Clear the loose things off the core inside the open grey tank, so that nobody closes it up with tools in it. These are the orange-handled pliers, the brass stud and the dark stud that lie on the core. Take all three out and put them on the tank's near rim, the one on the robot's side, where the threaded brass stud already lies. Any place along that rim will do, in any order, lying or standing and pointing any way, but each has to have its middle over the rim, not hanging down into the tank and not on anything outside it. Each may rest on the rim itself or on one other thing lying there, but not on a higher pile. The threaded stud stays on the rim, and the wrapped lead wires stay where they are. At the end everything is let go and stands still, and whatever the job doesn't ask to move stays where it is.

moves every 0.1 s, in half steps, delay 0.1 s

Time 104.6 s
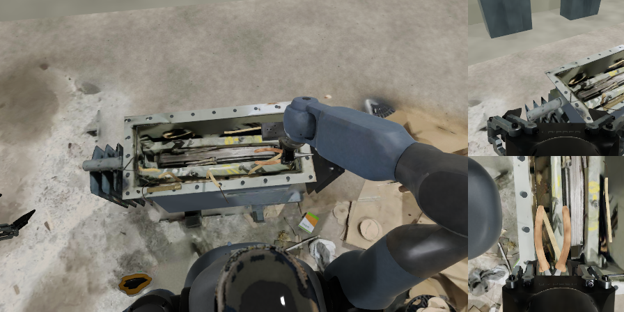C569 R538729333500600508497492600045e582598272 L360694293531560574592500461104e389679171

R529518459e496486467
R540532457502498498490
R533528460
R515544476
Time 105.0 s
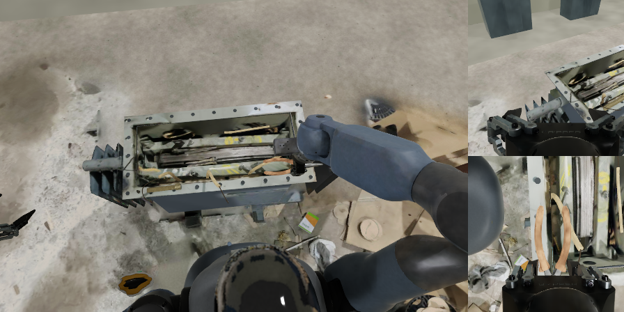C569 R545733325499600510496490599045e585596265 L360694293531560574592500461104e389679171

R505562495e485510542
R504574486e481516554
R505546489
R503538490
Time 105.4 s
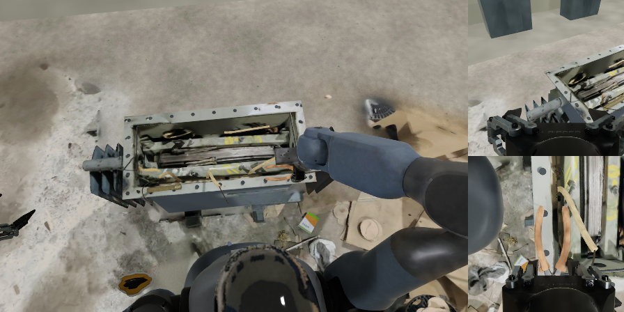C569 R546743324499599510495490599045e584598271 L360694293531560574592500461104e389679171

R500540498
R501542492
R499534492
R501528494
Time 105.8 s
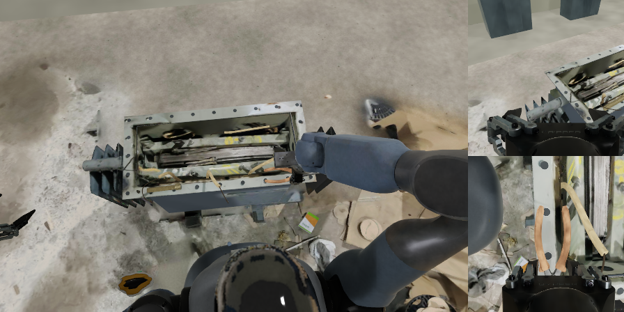C569 R546750325499599510495490599045e583601277 L360694293531560574592500461104e389679171

R501522494
R501518494
R501516496
R501516496
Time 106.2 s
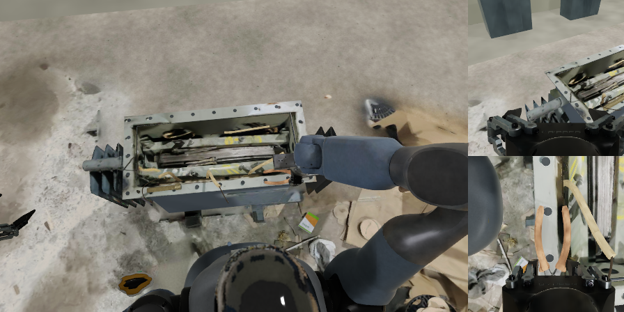C569 R546754324499599510495490599045e583603281 L360694293531560574592500461104e389679171

R501514496
R501514496
R501512496
R501508496500500500514
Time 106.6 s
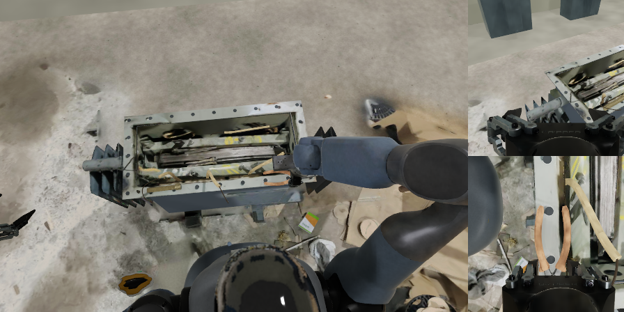C569 R546756324499599510495490599045e582604283 L360694293531560574592500461104e389679171

R501504496500500500511
R501504494500500500509
R501504494
R501504494
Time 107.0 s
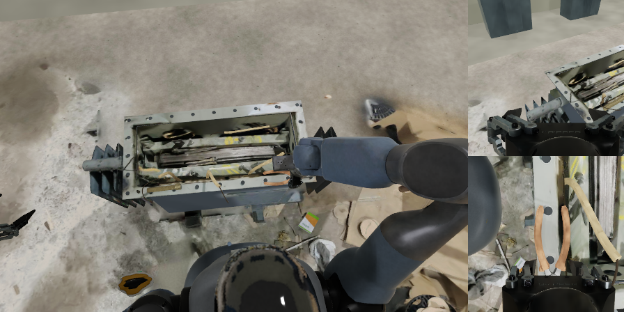C569 R546756325499599511495489599054e582604283 L360694293531560574592500461104e389679171

R501502496
R501502496
hold
hold
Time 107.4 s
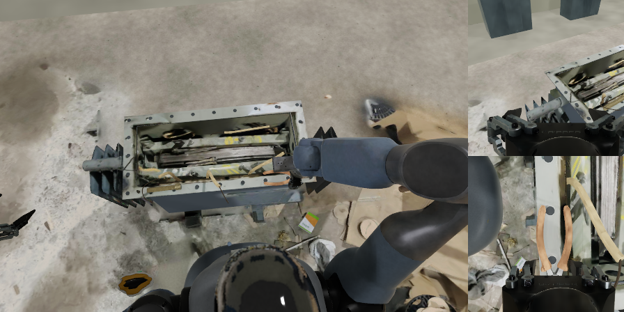C569 R546757324499599510495490599054e583604282 L360694293531560574592500461104e389679171

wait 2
R496454498
R493408493
R470402510
R453422520501498504500
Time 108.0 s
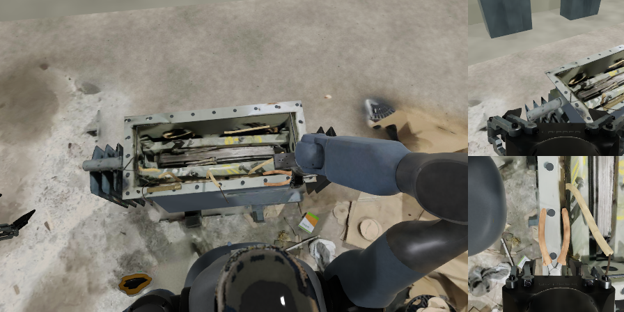C569 R545746322499600509496491600054e583600275 L360694293531560574592500461104e389679171

R441454533499496506490
R434476540501496506490
R433490536499496506493
R433492534497498508490
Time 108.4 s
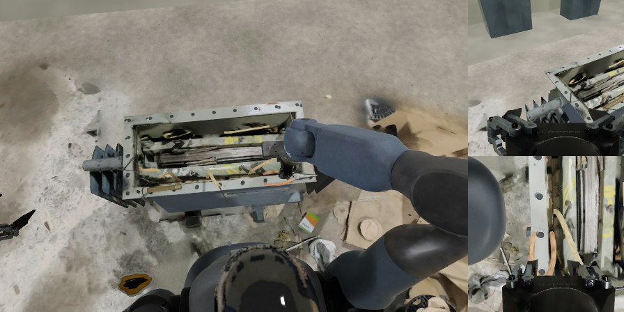C569 R533738327495600508494492599046e579598274 L360694293531560574592500461104e389679171

R431492536497498508491
R429490537497496508494
R457492525e496514528
R457498525499498504493e498518532
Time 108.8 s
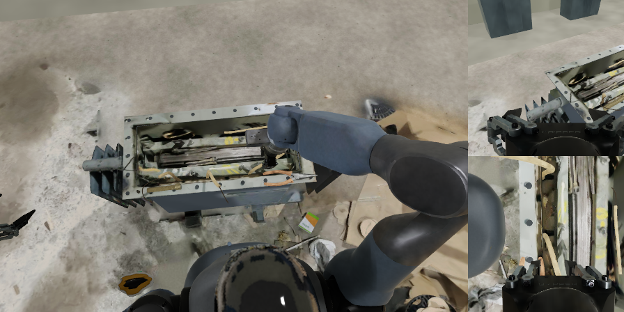C569 R521737333491599505493494600038e574601281 L360694293531560574592500461104e389679171

R440504525499498506493
R429506531499498508495
R434516528497498506500
R434528524497498506500
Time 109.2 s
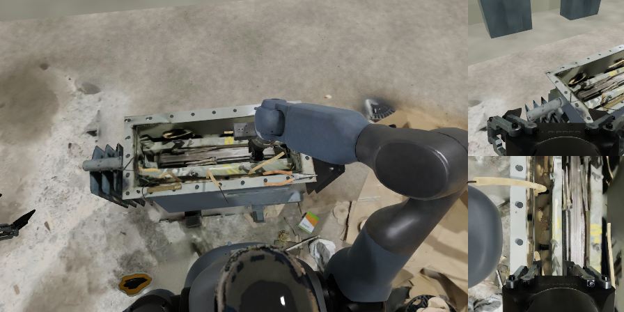C569 R510739337487599504492495600032e571605288 L360694293531560574592500461104e389679171

R433534522497496506500e483542556
R460518515e501532538
R460520515499500504500
R449528520499500506500
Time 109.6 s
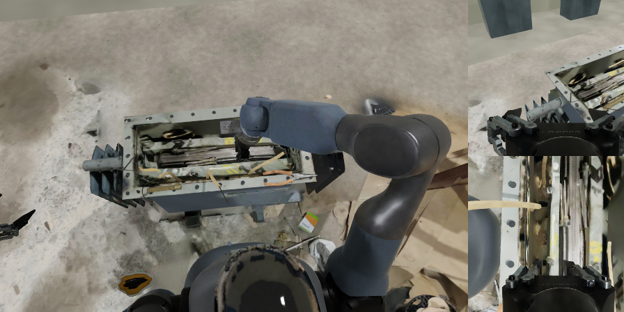C569 R499744340484599501490497599032e567612297 L360694293531560574592500461104e389679171

R437540516497498506500
R458524513
R458524513499498504500e496538534
R447530520499498506500e493550541
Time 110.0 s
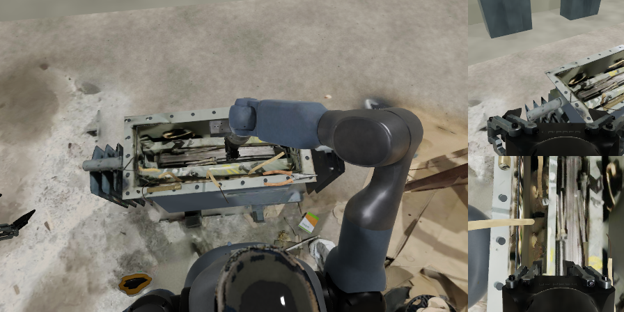C569 R490751343481598500490498599032e561618304 L360694293531560574592500461104e389679171

R437540518497498506500
R458522515
R462518513499498504500
R462520515e497540526
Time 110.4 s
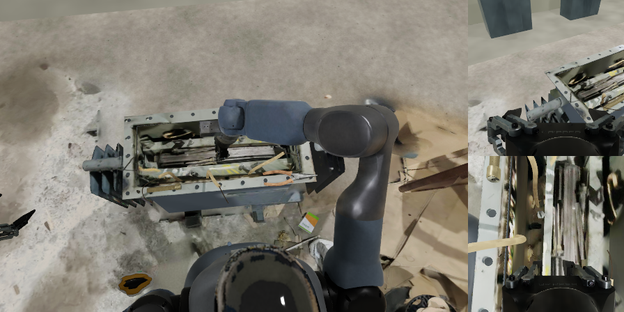C569 R481757345478598498488499599032e558626310 L360694293531560574592500461104e389679171

R462524511499498504500e496544528
R465516510
R472510513
R477508507500500502500
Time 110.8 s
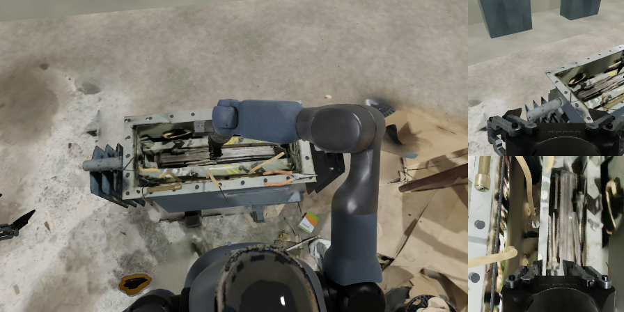C569 R475762347477597497488500599032e556633314 L360694293531560574592500461104e389679171

R483508508e504524513
R485506506e508524513
R485504504
R487502506500500502500
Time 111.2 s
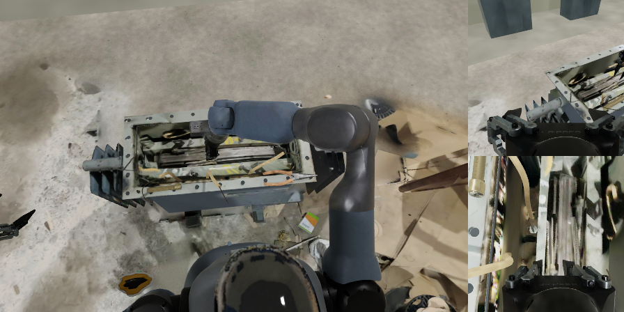C569 R472764347476597497488500599032e556637316 L360694293531560574592500461104e389679171

R487504506
R487504506500498502500
R489502505
R495498505
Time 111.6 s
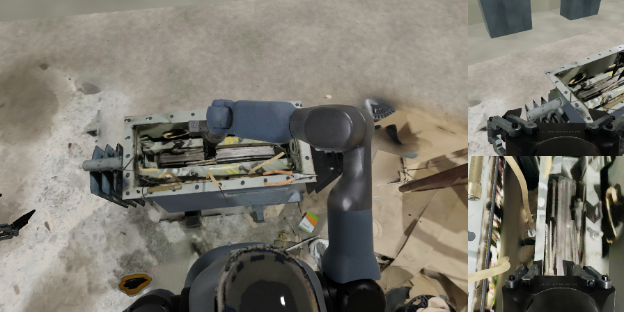C569 R470765348475597496488501599032e555639317 L360694293531560574592500461104e389679171

R498498502
R498498502
R498498502
R498498502
R498498502
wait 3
R490526499
R482554498
R484560496
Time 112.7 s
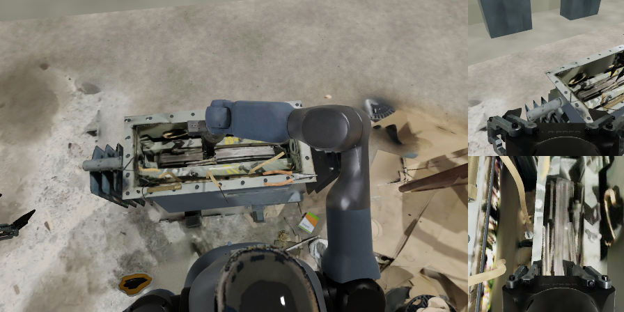C569 R468768349474597497487500599032e553641318 L360694293531560574592500461104e389679171

R494548501
R499534506e508536513
R502528502e514534514
R500516500
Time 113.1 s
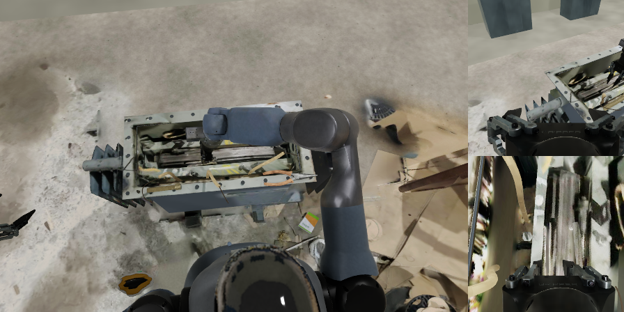C569 R466777348475597496487500599032e551648320 L360694293531560574592500461104e389679171

R500508502
R501504504502502500469
R502502502502502500469
R502502496500500500479
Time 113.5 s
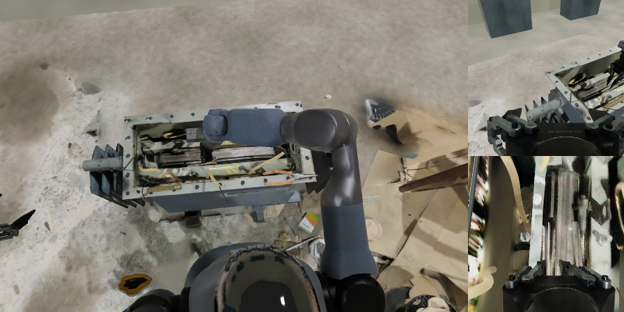C569 R466778349475597497487499599018e552651321 L360694293531560574592500461104e389679171

R502502496498500500486
R502502496498500500486
R502502500500500500486
R508460503
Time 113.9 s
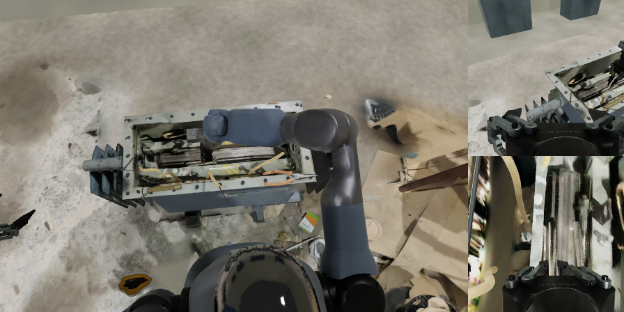C569 R466778348475597497487500599015e553650321 L360694293531560574592500461104e389679171

R514420504
R522398515
R532406514
R542418515
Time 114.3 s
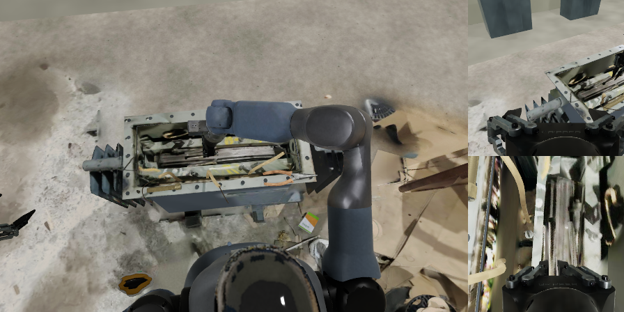C569 R470764349474597496487500599015e557641318 L360694293531560574592500461104e389679171

R544422518
R534444514
R523464511
R510484501
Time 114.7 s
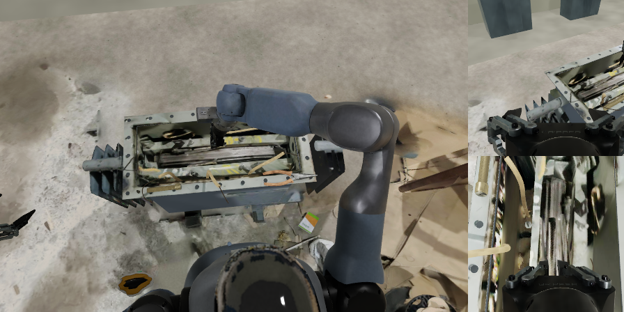C569 R478751352474597497488500599015e564633314 L360694293531560574592500461104e389679171

R504492502
hold
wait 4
R526492489
R551486476
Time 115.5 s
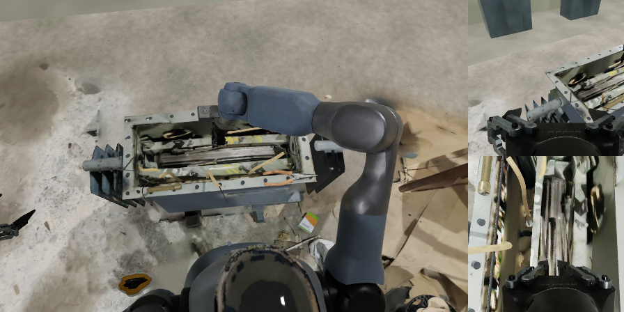C569 R479750352474597497487500599015e566631313 L360694293531560574592500461104e389679171

R566482470
R541490475e523468475
R541490475e518464472
R554486471
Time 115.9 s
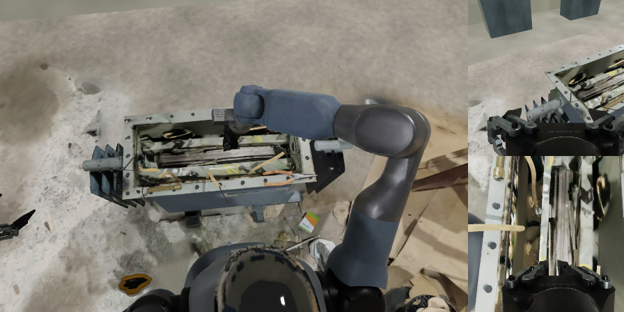C569 R489747348474597497487500599015e574626309 L360694293531560574592500461104e389679171

R565482468
R539490479
R532494468500494500490e510470471
R537496450500490500490e513464463
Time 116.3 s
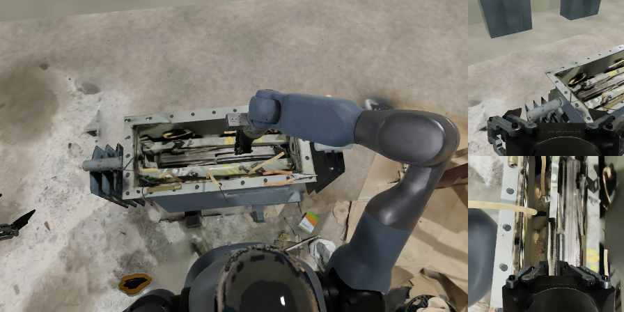C569 R499744342474597497486500599015e582621302 L360694293531560574592500461104e389679171

R541496449500492498490
R521508442498486500490
R507518432500480500490
R502520436500482500490
